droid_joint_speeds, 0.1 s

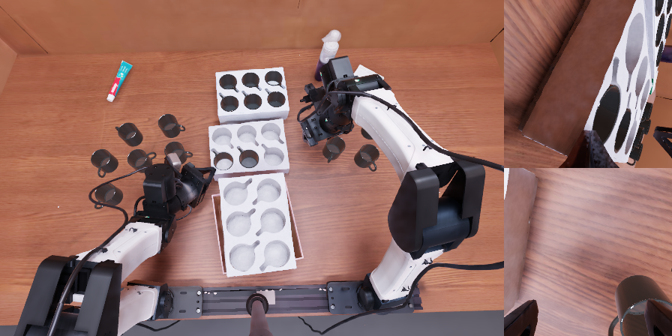R joints 12 113 90 -57 -6 -10, 403 -151 96, 14 12 -98, 37 -93 -6, 67. L joints -8 84 18 29 27 -71, 314 131 67, 65 -54 -53, 40 -35 85, 0. Camera 64 30 795, 33 -1 -94, -2 -100 0

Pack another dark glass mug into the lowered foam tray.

[-0.70, 0.05, 0.02, 0.12, -0.25, -1.13, 0.19, 0.00, 0.00, 0.00, 0.00, 0.00, 0.00, 1.00]
